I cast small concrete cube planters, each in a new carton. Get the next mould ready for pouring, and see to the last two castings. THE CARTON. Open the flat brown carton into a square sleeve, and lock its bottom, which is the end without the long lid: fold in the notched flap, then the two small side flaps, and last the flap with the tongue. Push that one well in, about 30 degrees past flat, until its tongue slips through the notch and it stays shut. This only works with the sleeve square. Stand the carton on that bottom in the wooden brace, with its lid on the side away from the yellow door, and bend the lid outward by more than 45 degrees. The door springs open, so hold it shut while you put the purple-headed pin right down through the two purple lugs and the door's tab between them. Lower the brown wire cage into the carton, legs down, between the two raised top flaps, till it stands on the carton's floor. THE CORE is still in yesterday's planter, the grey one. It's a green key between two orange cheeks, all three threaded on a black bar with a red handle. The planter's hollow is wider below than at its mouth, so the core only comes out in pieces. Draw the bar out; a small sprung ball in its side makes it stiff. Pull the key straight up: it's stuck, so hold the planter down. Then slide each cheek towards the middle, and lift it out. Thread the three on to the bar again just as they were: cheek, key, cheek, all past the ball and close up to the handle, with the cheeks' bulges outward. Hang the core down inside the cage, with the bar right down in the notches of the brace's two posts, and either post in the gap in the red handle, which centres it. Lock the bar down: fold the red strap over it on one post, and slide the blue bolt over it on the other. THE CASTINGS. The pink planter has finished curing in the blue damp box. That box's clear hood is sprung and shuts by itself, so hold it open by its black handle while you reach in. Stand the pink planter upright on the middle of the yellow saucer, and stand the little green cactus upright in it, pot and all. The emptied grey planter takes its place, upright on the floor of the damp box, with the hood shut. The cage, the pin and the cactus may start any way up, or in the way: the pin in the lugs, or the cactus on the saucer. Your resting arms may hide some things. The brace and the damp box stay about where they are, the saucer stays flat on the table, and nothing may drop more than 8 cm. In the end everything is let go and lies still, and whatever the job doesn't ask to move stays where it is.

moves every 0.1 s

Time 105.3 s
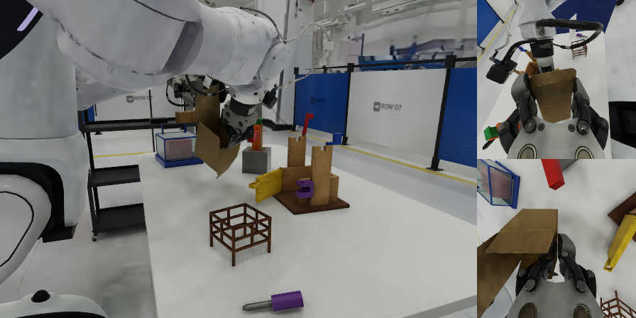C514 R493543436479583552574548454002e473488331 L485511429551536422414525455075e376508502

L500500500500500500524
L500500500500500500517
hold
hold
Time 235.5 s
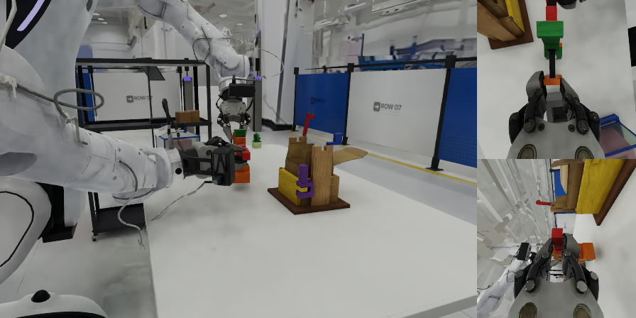C514 R505540425586496551502600505018e436509323 L499543456500580440400496495023e438438507

R499500515
R498499517
R498499516
R499500511
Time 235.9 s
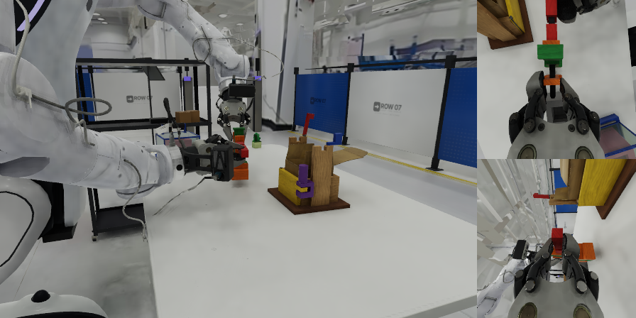C514 R504540432586496551502600505018e436511328 L499543456500580440400496495023e438438507

R499500509
R499500508
R498500509
R499500509
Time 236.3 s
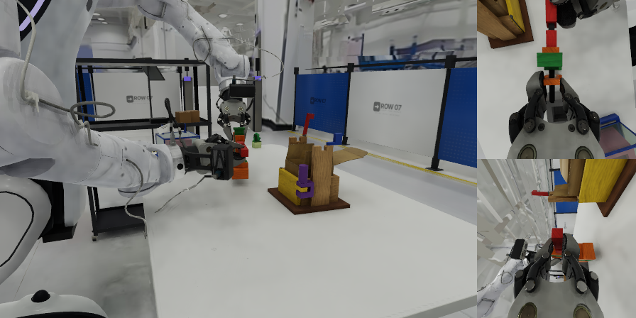C514 R504541434586496550502600505018e436512331 L499543457500580440400496495023e438438507

R498499510 L499499498
R498499510 L499499498
R498499507
R498499505
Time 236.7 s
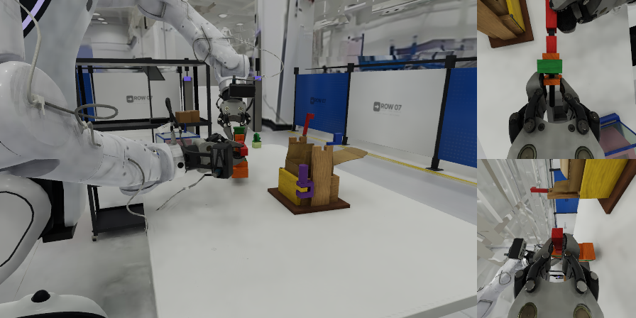C514 R504540437586496550502600505018e436513332 L499543457501580440400496494023e438438507

R498499504 L499499497
R499500503 L499500498
R499500502
hold
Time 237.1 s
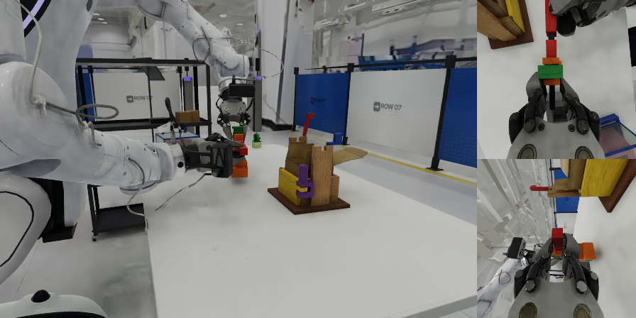C514 R504540437586496551502600505018e436513333 L499543457500580440400496495023e438438507

hold
L500500500500500500518
L500500500500500500518
L500500500500500500515
hold
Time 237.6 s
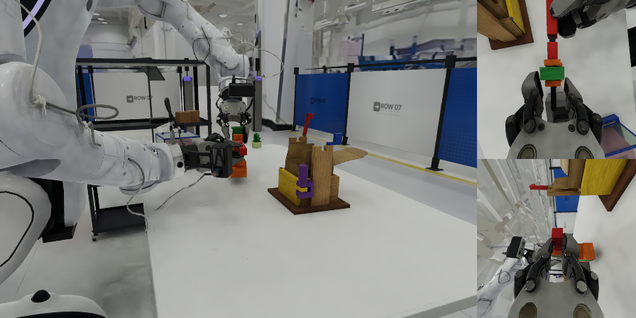C514 R503540438586496551502600505018e436513333 L499543456500580439400496495039e438438507

hold
hold
hold
R503496483 L498489514
R506492467 L496478528
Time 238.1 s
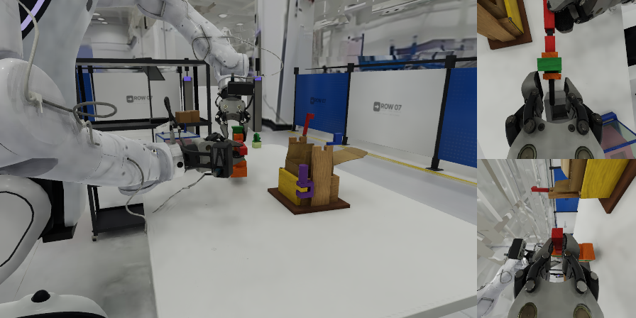C514 R504540434586496551502600504018e437511329 L498540459499579439400496496039e436437509

R509490458 L500473529499496498500
R509487462 L502474519498494497500
R518481463500498500490 L504478496492481493500
R526475464500495500490 L508480480487467488500
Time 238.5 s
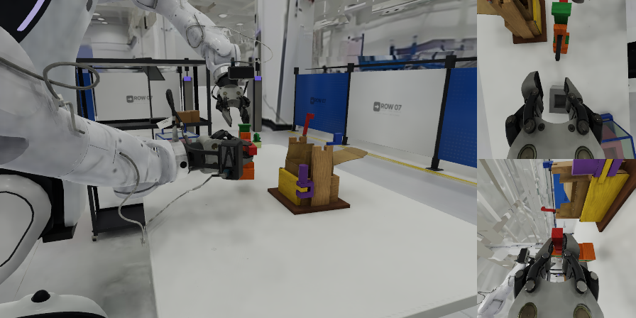C514 R509535418585498553500600504018e439502314 L501531462520574436403504475039e429431516

R533469465501494499490e512467463 L502482468484464489496
R536466467501494499490e511466467 L503482463484464489500
R537467467500494499490 L503483460484465488494
R537468468500494499490 L500487458483465489500e499543507
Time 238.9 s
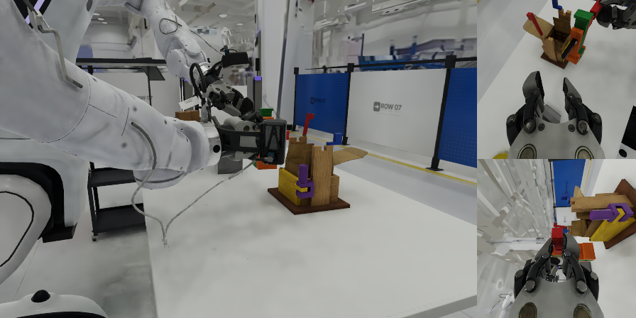C514 R523524404579498561499600504018e444489302 L508521449567551446433511427034e423435523

R536474480501496499490 L499489456482466489495e509561497
R535481490500497498490 L498492454482466490500
R534491499 L494502467489482496500
R535496502 L490509478495498502500
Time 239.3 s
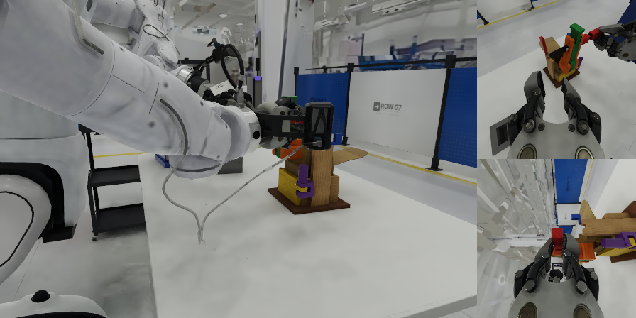C514 R536519401576498564500600504018e449484301 L509517436588534466464502407030e427455519

R534498507 L498504499
R534498507
R522498503
R509498500e499506504
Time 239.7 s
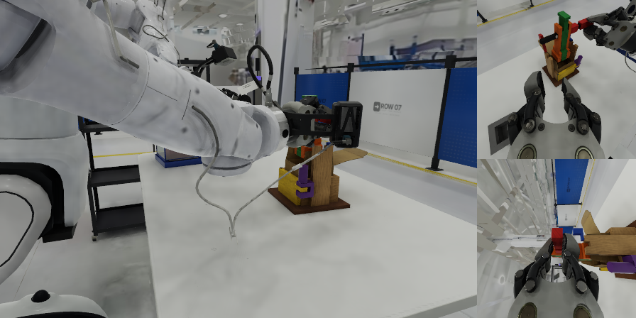C514 R546518404577497564501600504018e452488305 L508518436588534466464501407030e427456519

Re497504501
hold
R501500498
hold
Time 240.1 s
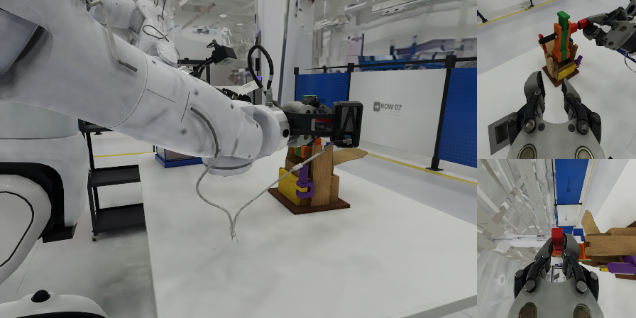C514 R546518404577497564501600504018e452489306 L508518436588534466464501407030e427456519

hold
hold
hold
hold
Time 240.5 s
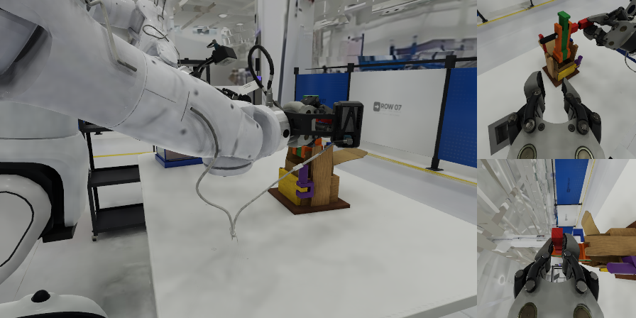C514 R546518404577497564501600504018e452489306 L509518436588534467464501407030e427456519

hold
hold
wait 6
R501506500501499501490
R502512500501498501490
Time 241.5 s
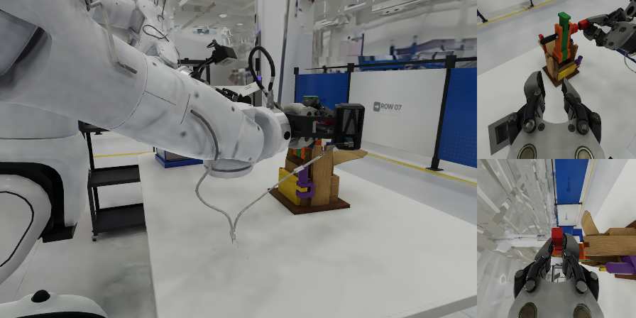C514 R546520403576497565500600505018e451489306 L509518436588534467464501407030e427456519

R502517500
R501516501
R499514502
R499508501
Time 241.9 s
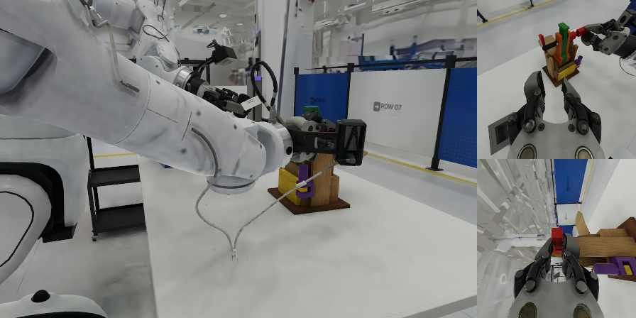C514 R547525403576497565500600505018e451491308 L509518436588534467464501407030e427456519

R499507501
R499507501
R499509502
R499509502
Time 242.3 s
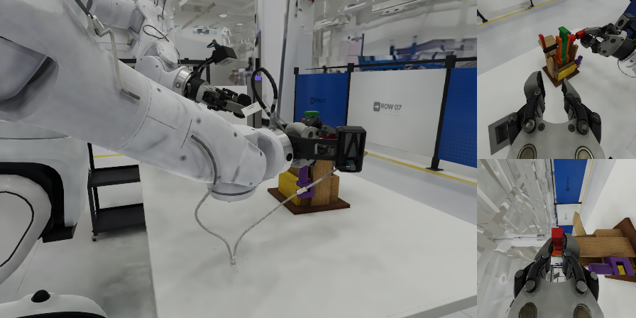C514 R547527403576497565500600505018e451492309 L509518436588534467464501407030e427456519

R499509502
R499507502
R499504502
R499501502
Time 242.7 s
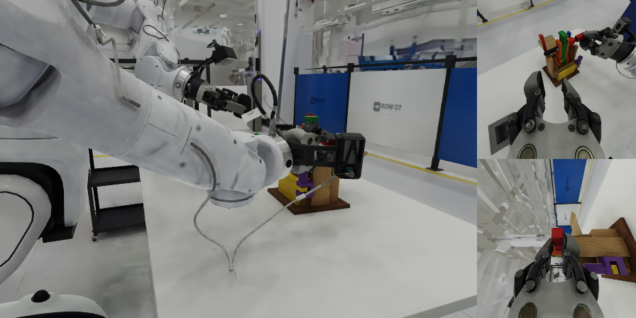C514 R547530403576497565500600505018e451494310 L509518436588534467464501407030e427456519

R499500502
R499500502
hold
hold
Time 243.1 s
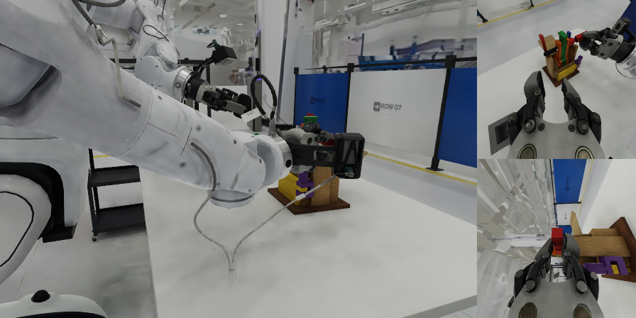C514 R547530404576497565500600505018e451494311 L509517436588534467464501407030e427456519

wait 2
R500502500
R500505500
R500507500
R500508499
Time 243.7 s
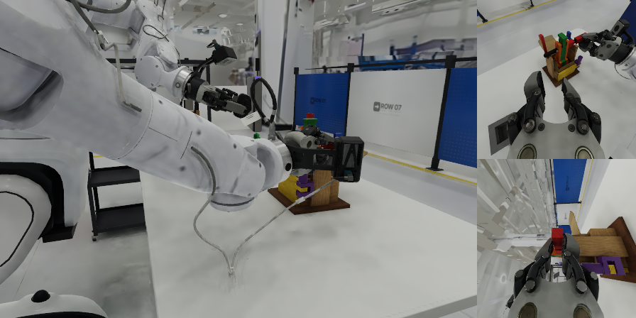C514 R547532404576497565500600505018e451495311 L509517436588534467464501407030e427456519

R500506499
R500506499
R500507500
R500507500
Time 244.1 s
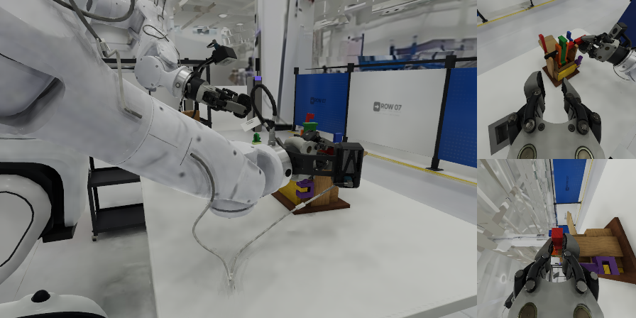C514 R547534404576497565500600505018e451495312 L509517436588534467464501407030e427456519

R500504500
hold
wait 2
R500500500500499500518 L508501502484496506500
R500500500500499500518 L516502505469492512500
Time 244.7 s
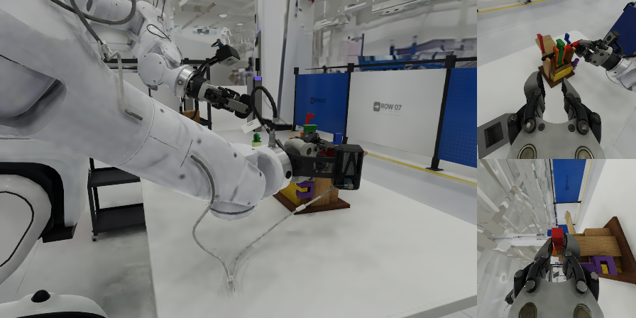C514 R547534404575497566500600505026e451496313 L511517436587534463467485407030e425458520

R500501499500500500515 L520505512464489515493
R500502498 L518507512463489515493
R500502498 L518506511463490515492
R500502499 L518507511463490515495
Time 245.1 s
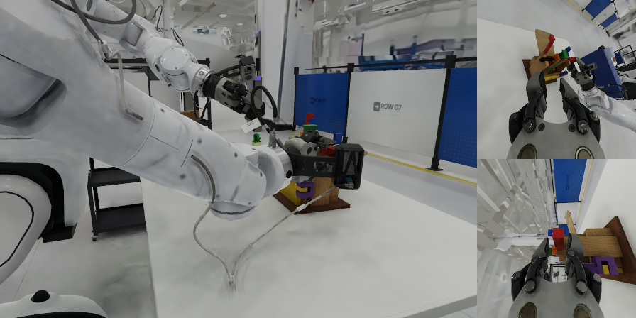C514 R547534404575496566500600505034e451496313 L518517440585532458485438423023e419466523

R500502499 L519506511464490515494e485528498
R500502499 L518507509464490516500e487529495
R490502490 L518508509463490516494
R480502482 L518508507463491515500
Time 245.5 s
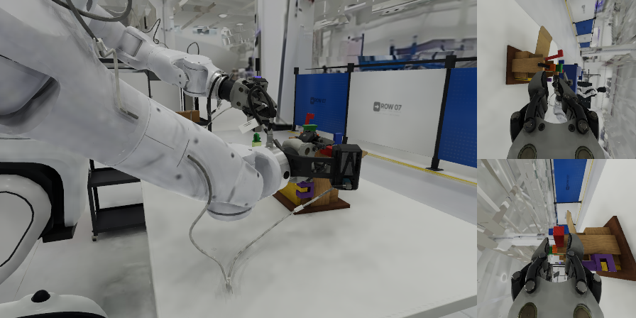C514 R544534402575496566500600505034e451494310 L528519445584526453514405471015e414476521

R475494483488500500500 L520507505465492514494
R475485489477499499500 L522507504467492514500
R478472498469498498500 L536506504481495508495
R480470504464498499500 L549506503495498502500e528511467
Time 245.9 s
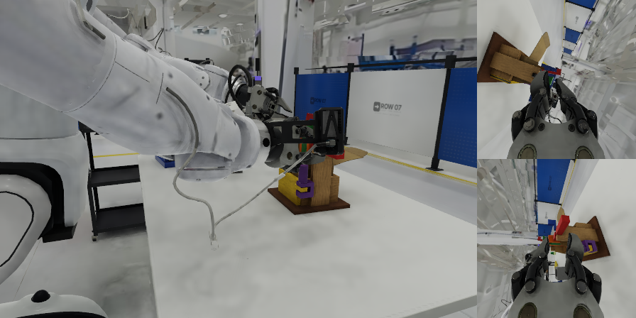C514 R536531397575521562500595468034e450481299 L540523449585522452529405507008e418482514

R488471511463496496500 L553502497500500500491e535506460
R495477514463493493500 L551499491499500499493
R503485516463491493500 L536500478
R507489517463491493500e519509517 L524498467
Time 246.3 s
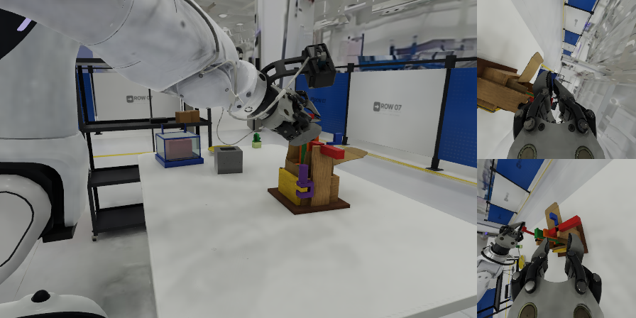C514 R535526400573545552510567427034e454474297 L556524448585522453529405507000e429483501

R510491520463491493500e527512526 L506499464
R512491521464492493500 L496500470
R514492520464491492496 L483502479
R514495517463492493500 L474504484
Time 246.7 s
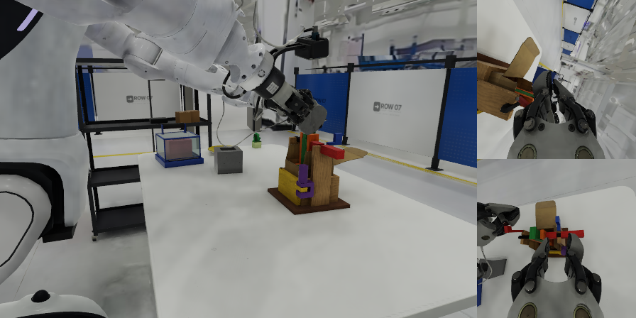C514 R539525408573561530529513405032e468477311 L555522436585521452528404508000e430484497

R509496511478495496500 L481506493
R504501502488500499500e496526518 L482507496e487511507
R502502499497502501500e494517508 L479505493e484512508
R500503498 L474505490
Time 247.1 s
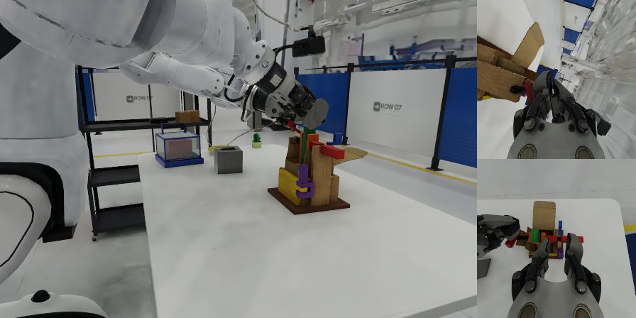C514 R541525410574563523531499405031e469483318 L548523434585521452528404507000e425487501

R501501498 L474507492
L476509494
L477511493
Re494510502 L485514495
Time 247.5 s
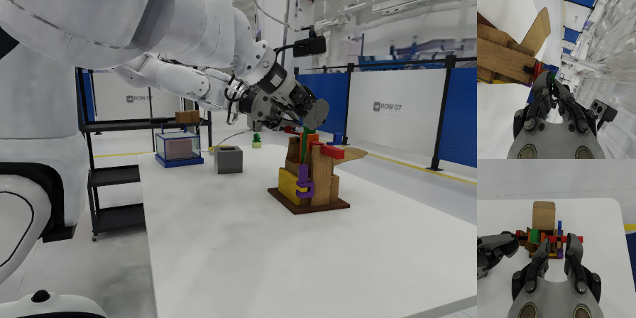C514 R541525409574563523531498405031e469484318 L540526432585521452528404508000e420490505

Re492512503 L491516497
R499502499 L491502503
L488487506
L482481511e481500518
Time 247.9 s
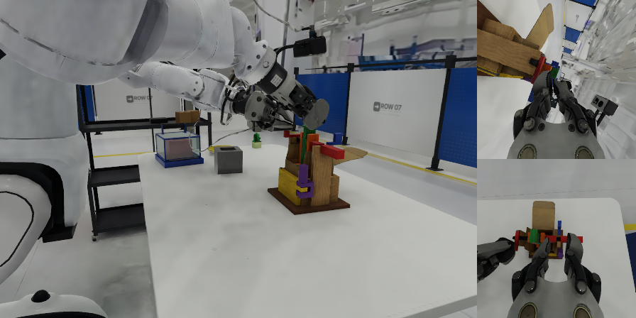C514 R541525409574564523531499405031e467487318 L535524433585522452528404507000e416490508

Re494509503 L478481515e477501520
Re493512504 L467488515
L460493516
L474499511
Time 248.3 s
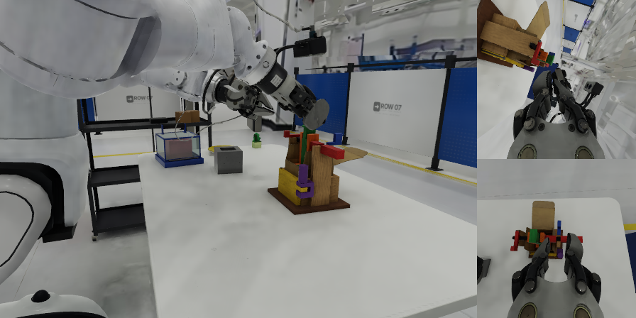C514 R541525409574564523531499405031e465489319 L525518438585521452528404507000e408490516

L490503505
L498501500
hold
hold
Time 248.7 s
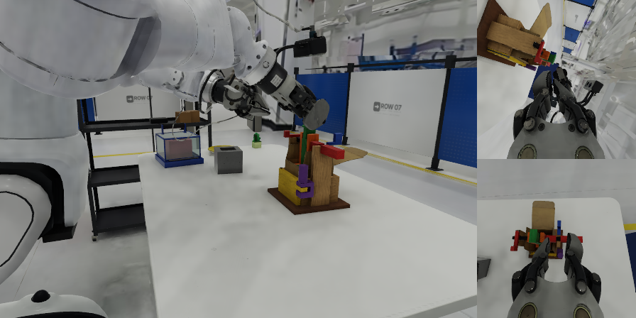C514 R541525409574564523531499405031e465489319 L523519439585521452528404507000e405489517

hold
R509505503
R517510504
R515508502
R513506501500502499500e496512512
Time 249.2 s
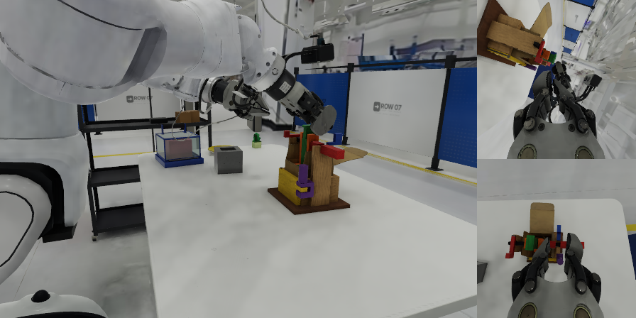C514 R546528410574563523531498405031e465491322 L522519439585522452528404507000e405489517

R512505503e495514513
R509509502
R509507500
R508505501
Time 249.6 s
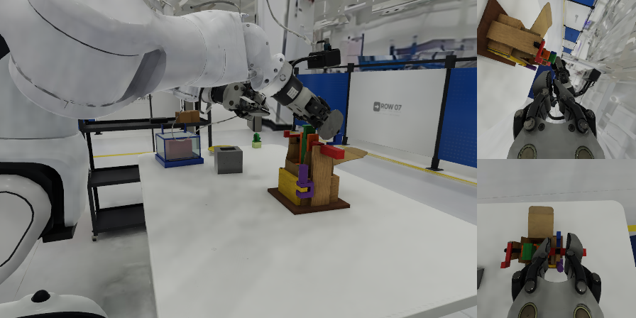C514 R549531411574563522530499405031e464495326 L522519439585522452528404507000e405489517

R507504501e496509509
R507504501e494510509
R505507500
R505506500
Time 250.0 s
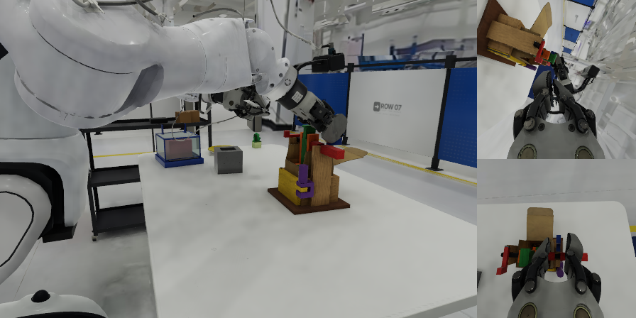C514 R552533412574563522530499405031e463497328 L522519439585522452528404507000e405489517

R503502500500500500469
R501500500500500500469
R501499500500500500482
R501499500500500500493
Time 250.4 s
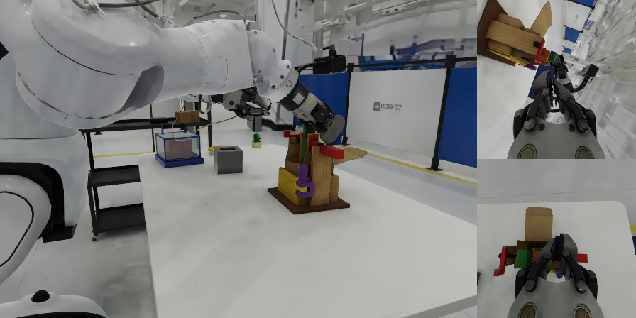C514 R552533412574564522530499405008e463498329 L522519439585522452528404507000e405489517

R501499500500500500493
R501499500500500500493e498503503
Re498503503
hold
hold
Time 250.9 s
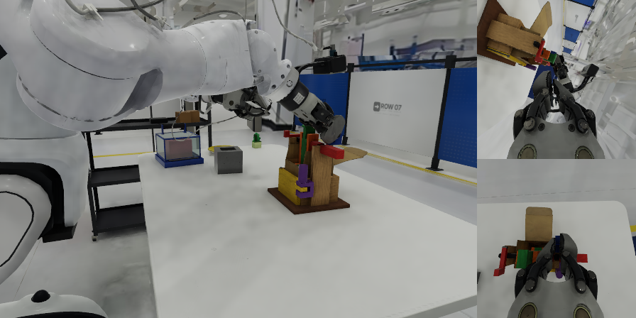C514 R552533412574564522530498405008e462498329 L522519439585522452528404507000e405489517

hold
R497499499
R493499498
R491499497
R491499497
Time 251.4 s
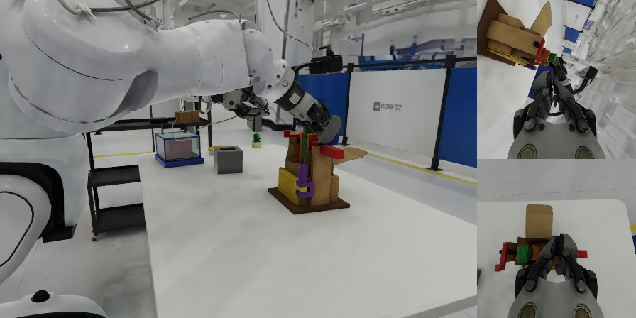C514 R550533411574564522530499405008e461499328 L522519439585522452528404507000e405489517

R493499498e490508501
R493499498e489509502
R493499498
R493499498
